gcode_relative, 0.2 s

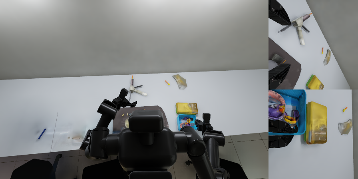R 272 -491 79, 63 -5 -78, -6 -100 1, 4. L 452 69 224, 55 -55 -63, -71 -71 0, 105. Camera -150 45 1363, 52 0 -86, -4 -100 -2

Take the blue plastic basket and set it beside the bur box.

T1 G91 G1 X-0.2 Y0.5 Z-4.7 A0.0 B0.0 C0.0 S0.0
T2 G91 G1 X0.0 Y0.0 Z0.0 A0.0 B0.0 C0.0 S105.0
